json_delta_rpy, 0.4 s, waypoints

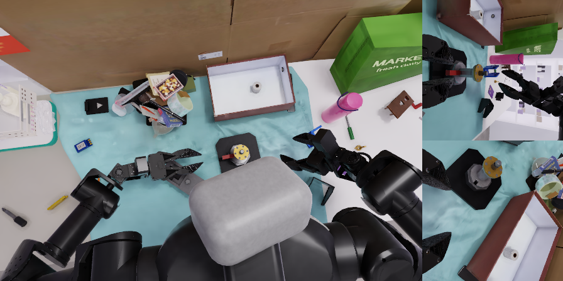R 244 -220 124, 40 47 -78, 70 -71 -7, 67. L 241 72 118, 9 -96 -25, -100 -9 0, 21. Camera 139 44 1116, 16 -2 -99, -12 -99 0

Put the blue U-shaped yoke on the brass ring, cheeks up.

{"right": {"position": {"x": 1.9, "y": -149.3, "z": -43.3}, "rotation": {"roll": -6.8, "pitch": 4.4, "yaw": -19.9}, "grip": 0.74}, "left": {"position": {"x": 0.0, "y": 0.1, "z": 0.0}, "grip": 0.24}}
